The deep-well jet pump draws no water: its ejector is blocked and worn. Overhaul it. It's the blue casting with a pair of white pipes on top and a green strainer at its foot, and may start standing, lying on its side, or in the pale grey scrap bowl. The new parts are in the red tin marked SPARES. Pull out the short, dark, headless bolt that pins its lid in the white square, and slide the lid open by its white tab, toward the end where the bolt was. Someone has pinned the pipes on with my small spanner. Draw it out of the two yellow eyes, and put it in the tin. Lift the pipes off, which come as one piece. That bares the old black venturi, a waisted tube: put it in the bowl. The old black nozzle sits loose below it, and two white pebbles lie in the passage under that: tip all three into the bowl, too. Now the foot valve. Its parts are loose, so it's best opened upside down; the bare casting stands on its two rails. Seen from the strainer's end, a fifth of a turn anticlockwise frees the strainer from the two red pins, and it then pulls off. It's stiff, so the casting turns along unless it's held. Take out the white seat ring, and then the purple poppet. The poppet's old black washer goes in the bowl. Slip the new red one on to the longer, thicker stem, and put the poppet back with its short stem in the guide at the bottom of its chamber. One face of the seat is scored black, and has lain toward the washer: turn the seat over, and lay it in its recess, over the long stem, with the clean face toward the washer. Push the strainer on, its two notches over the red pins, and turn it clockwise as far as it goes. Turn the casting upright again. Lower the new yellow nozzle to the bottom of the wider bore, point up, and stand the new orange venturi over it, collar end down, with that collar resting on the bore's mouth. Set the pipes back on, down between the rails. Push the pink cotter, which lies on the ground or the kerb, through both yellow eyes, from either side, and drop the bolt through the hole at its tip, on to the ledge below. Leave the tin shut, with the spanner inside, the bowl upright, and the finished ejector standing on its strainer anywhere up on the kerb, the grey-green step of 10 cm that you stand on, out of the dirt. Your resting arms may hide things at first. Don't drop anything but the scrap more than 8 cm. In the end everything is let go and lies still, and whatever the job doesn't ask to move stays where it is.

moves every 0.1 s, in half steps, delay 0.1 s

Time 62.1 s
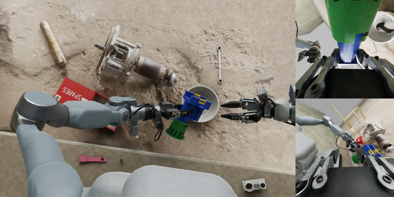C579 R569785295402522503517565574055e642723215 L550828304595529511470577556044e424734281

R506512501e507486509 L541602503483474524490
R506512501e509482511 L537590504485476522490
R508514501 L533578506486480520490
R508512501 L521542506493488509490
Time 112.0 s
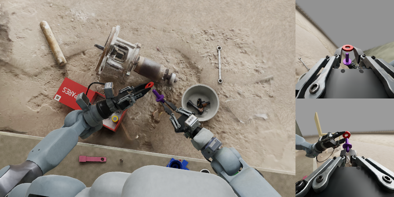C579 R518787305429501571571501571010e619745187 L509777316586465537500427431033e408748226

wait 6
L504504498498502500490
L507508493498504502490
L507510493
L507512491498504502490
L509512491
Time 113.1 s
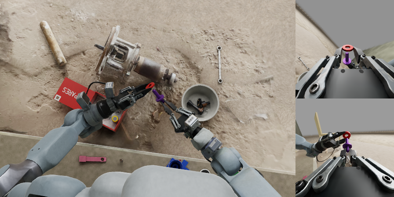C579 R518787305429501571571501571010e619745187 L510778315587466535499427432033e408748227

L509510491498504502490
L511512491
L511512491
L509512491
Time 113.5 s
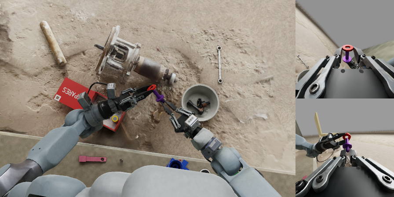C579 R518787305429501571571501571010e619745187 L511779314588467534498427432033e408748228

L509510491
L509512489
L509512489
L509512489
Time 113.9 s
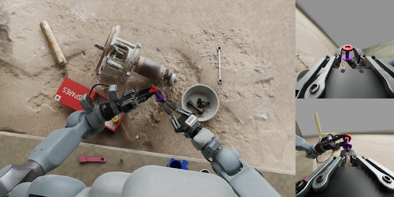C579 R518787305429501571571501571010e619745187 L513780312588467534498427432033e409748227

L511512489
L511512489
L511512489
L510512487
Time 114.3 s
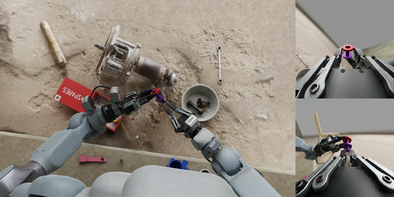C579 R518787305429501571571501571010e619745187 L514782311588467534499427432034e410749227

L511512489
L511512489
L511512489
L509510489
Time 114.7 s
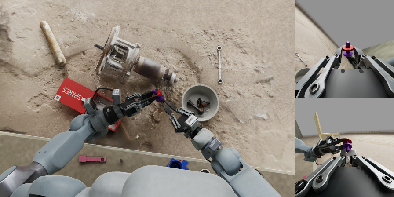C579 R518787305429501571571501571010e619745187 L516783309588467534499427432034e411750226

L507508491
L503506496
L503504496
L501504496
L501504496
L501504496
L502504498
L502504498
L502504498
L502502498
L502502498
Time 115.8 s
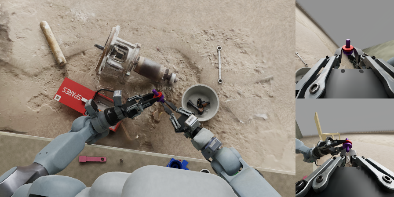C579 R518787305429501571571501571010e619745187 L517784308588467534499426432034e411750226

hold
hold
L502500498500500500514
L502500498500500500513
L502500498500500500511
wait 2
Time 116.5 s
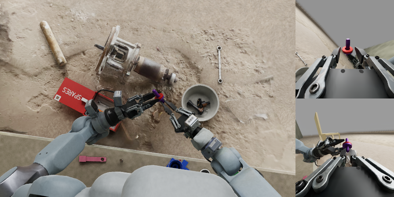C579 R518787305429501571571501571010e619745187 L517784308588467534499427432045e411750226

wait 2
L479508493
L458516485
L444518491499510512483
L444512501501520522483
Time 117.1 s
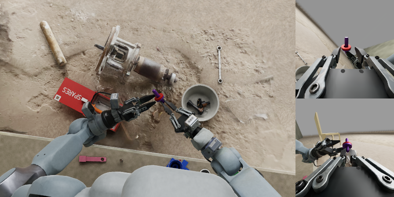C579 R518787305429501571571501571010e619745187 L512786305589468532498426432043e409748226

L464486520502532532487
L489472528500542536500
L498462532504538532500
L499470528505530526500
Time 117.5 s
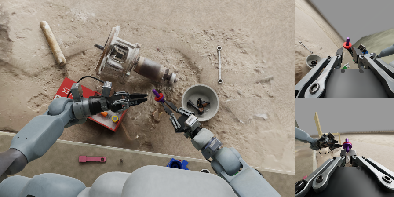C579 R518787305429501571571501571010e619745187 L506785308599489510499425433028e399739236

L501486512502516514500
Re493502493 L501490508
Re493502493
hold
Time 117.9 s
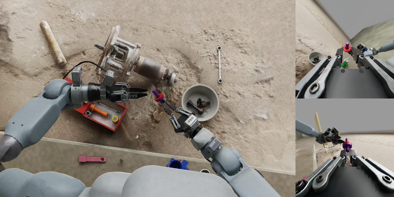C579 R518787305429501571571501571010e618745187 L507782310600498500498426432028e397735243

hold
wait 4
L520502500
L542502501502500502500
L548498496
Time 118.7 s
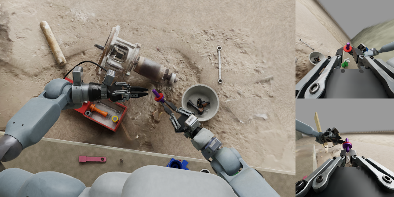C579 R518787305429501571571501571010e618746186 L509783311600499500499426432028e397735243

L536496498
L520498498
L512498499
L504500500
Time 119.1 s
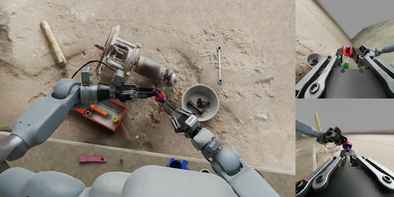C579 R518787305429501571571501571010e618746186 L515782311600499500499427432028e399737244

hold
L502502498500500500472
L502502498500500500472
L502502498500500500482
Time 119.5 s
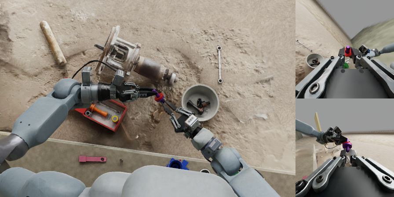C579 R518787305429501571571501571010e618746186 L515782311600499500499427432015e399737244

L502502498500500500489
L502502498500500500489
L502500500500500500489
L500500500
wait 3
R500498500500500500516
R500498500500500500516
R500498500500500500514
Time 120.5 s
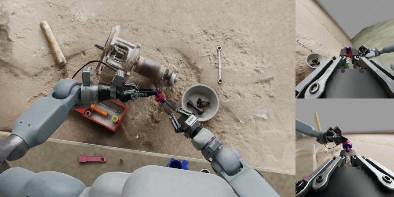C579 R518787305429501571571501571016e618746186 L515782311600499500499427432012e399737244

R500500500500500500505
hold
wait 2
R518502484 L478502519502502500490
R536500465 L458504537504504500490
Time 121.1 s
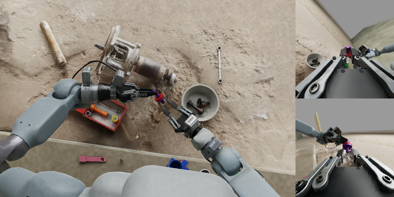C579 R519787305429501571571501571025e619744186 L515782311600499499498427432012e400737244

R554510445498498496537 L474524505521518506490
R560514434495494493537 L503538455537534510490
R563546426491482473527 L521540427541544507490
R561570424487472457509e564422496 L524538429541544507490
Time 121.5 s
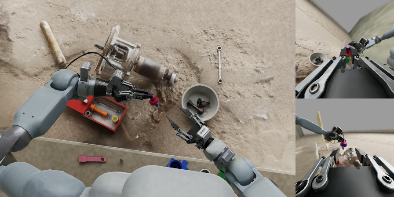C579 R529790294427507567568499574056e627735182 L512787306598504482488440421012e403738251

R563576426484468452500e559422507 L524538431541544509490
R563574426484470454500 L523538427541544507490
R563574426486468453500 L525534424541544507490
R561576424484468454500 L527534422541544507490e507482541
